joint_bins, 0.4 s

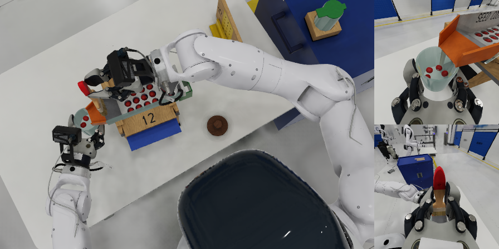R joints -18 -62 34 -85 -24 -27 19, 522 80 448, 29 95 -6, 96 -29 1, 26. L joints 59 -55 -56 -82 52 -20 -1, 547 138 190, 72 -66 -19, -67 -74 5, 75. Camera 195 47 1314, 16 -11 -98, -56 -83 0

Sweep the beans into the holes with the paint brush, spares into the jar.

156 151 125 106 163 136 202 0 128 128 128 128 128 128 128 77
